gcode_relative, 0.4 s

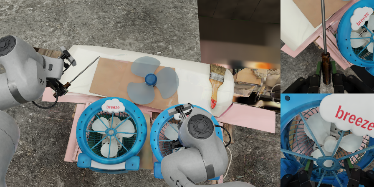R 364 -145 193, 14 -2 -99, 46 -88 8, 63. L 481 334 284, 11 -18 -98, -67 -74 7, 19. Camera 78 -7 1261, 39 5 -92, 12 -99 0

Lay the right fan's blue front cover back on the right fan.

T1 G91 G1 X1.9 Y0.1 Z-15.3 A0.0 B0.0 C0.0 S23.1
T2 G91 G1 X36.8 Y-38.7 Z-12.6 A2.1 B2.1 C16.2 S0.3
